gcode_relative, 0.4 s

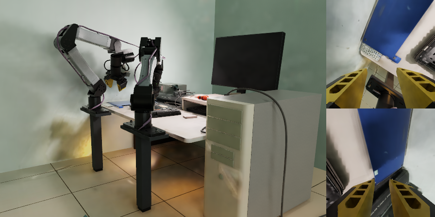R 358 265 55, 14 59 -79, 17 77 61, 29. L 151 299 113, 14 37 -92, 44 -85 -28, 61. Camera -510 -1056 278, 58 79 -19, 81 -59 0

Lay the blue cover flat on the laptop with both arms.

T1 G91 G1 X-0.4 Y-0.7 Z-0.9 A0.0 B0.0 C0.0 S28.0
T2 G91 G1 X0.3 Y0.1 Z0.2 A0.1 B0.0 C0.0 S59.7
